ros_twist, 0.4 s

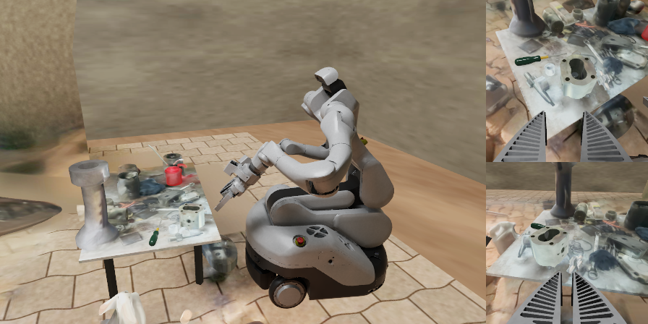R 441 -125 106, 83 22 -51, 27 -96 2, 17. L 468 74 142, 58 -26 -77, -39 -92 2, 59. Base. Camera 532 1506 863, -11 -93 -34, -99 11 0

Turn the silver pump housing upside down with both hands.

right_twist: {linear: {x: 0.051, y: 0.072, z: -0.061}, angular: {x: 0.00, y: 0.09, z: 0.14}}
right_gripper: {position: 0.018}
left_twist: {linear: {x: 0.155, y: -0.067, z: -0.014}, angular: {x: 0.02, y: -0.11, z: 0.16}}
left_gripper: {position: 0.060}
cmd_vel: {linear: {x: 0.000, y: 0.000}, angular: {z: 0.000}}
